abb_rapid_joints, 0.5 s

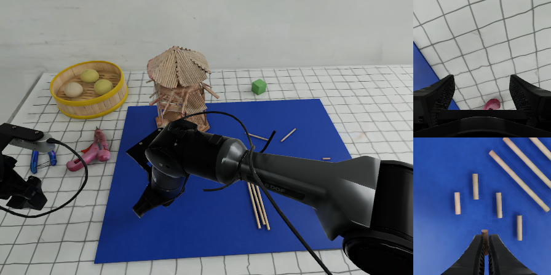R joints 56 133 -113 -4 58 13, 292 143 49, 18 20 -96, 73 -68 -1, 3. L joints 23 87 -58 -8 60 46, 269 396 107, 11 -5 -99, 31 95 -2, 70. Camera 27 60 535, 66 -2 -75, -3 -100 0
T_ROB_R: MoveAbsJ [56.1,132.8,-112.5,-3.8,58.2,13.4], vmax, fine, tool0;
T_ROB_R: g_MoveTo 2.7;
T_ROB_L: MoveAbsJ [23.2,87.1,-58.0,-7.8,60.3,46.4], vmax, fine, tool0;
T_ROB_L: g_MoveTo 69.8;

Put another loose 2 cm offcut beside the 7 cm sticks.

T_ROB_R: MoveAbsJ [56.4,135.8,-113.3,-3.8,55.1,12.3], vmax, fine, tool0;
T_ROB_R: g_MoveTo 0.0;
T_ROB_L: g_MoveTo 69.6;
